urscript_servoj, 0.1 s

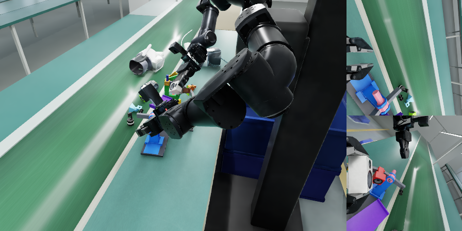R joints 93 -124 -46 -131 -98 -12 -6, 305 -5 232, 26 85 -45, 66 -50 -56, 64. L joints -51 96 -96 -133 75 3 22, 359 301 202, 72 -26 -64, -34 -94 0, 23. Camera 52 989 788, 21 -79 -57, -97 -26 0
servoj([1.6193, -2.1582, -0.7961, -2.2806, -1.7035, -0.2160, -0.0992]) # right
rq_move(102) # right
servoj([-0.8970, 1.6818, -1.6702, -2.3287, 1.3087, 0.0516, 0.3799]) # left
rq_move(201) # left

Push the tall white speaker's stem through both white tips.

rq_move(130) # right
servoj([-0.8992, 1.6831, -1.6676, -2.3334, 1.3125, 0.0539, 0.3817]) # left
rq_move(192) # left
